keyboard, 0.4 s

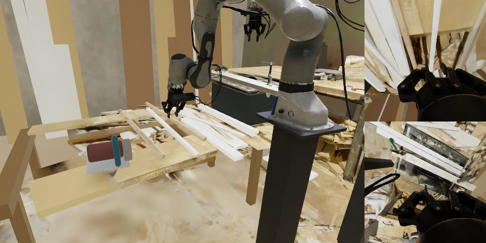R 455 65 1571, 0 100 0, -76 0 65, 51. L -55 447 1217, -11 96 25, -90 0 -43, 44. Camera 723, 0 37 93, 100 0 0

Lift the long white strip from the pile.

R> x1 L> a6 f60 w6 k1
